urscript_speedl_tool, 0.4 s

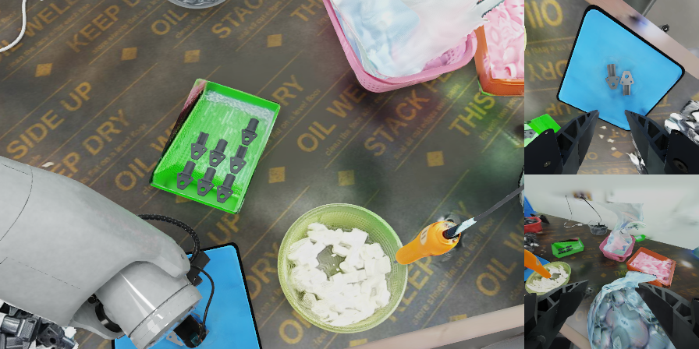R 470 526 210, -47 58 67, 81 -3 59, 79. L -136 751 106, -7 99 10, -75 1 -67, 40. Camera 824, 0 93 37, 100 0 0

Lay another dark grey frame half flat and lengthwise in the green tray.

speedl(in_tool([0.000, 0.000, 0.000, 0.00, 0.00, 0.00]), a=5) # right
rq_move(0) # right
speedl(in_tool([0.029, 0.047, 0.041, -0.02, 0.01, -0.09]), a=5) # left
rq_move(122) # left
